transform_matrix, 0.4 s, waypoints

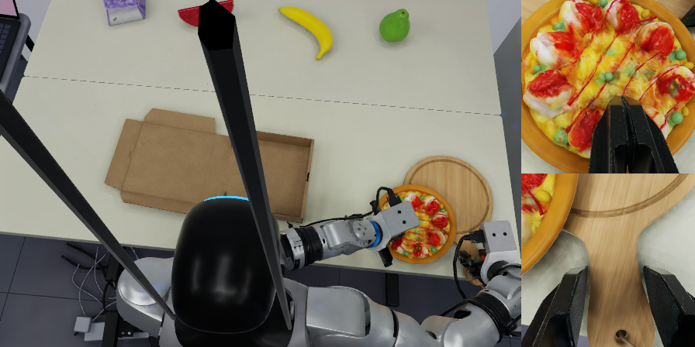R 174 -446 13, 55 9 -83, 16 -99 0, 40. L 204 -301 33, 29 -72 -63, -93 -38 1, 0. Camera -83 -38 927, 40 3 -91, 7 -100 0
right matrix: 0.817 0.157 0.555 0.174 0.128 -0.988 0.091 -0.446 0.562 -0.003 -0.827 0.013; gripper: 0.040
left matrix: 0.249 -0.925 0.285 0.204 -0.579 -0.379 -0.722 -0.301 0.776 0.015 -0.630 0.033; gripper: 0.000

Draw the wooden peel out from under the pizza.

right matrix: 0.835 0.003 0.550 0.195 0.004 -1.000 -0.001 -0.454 0.550 0.003 -0.835 0.013; gripper: 0.000
left matrix: 0.250 -0.921 0.298 0.206 -0.580 -0.389 -0.716 -0.301 0.775 0.006 -0.632 0.033
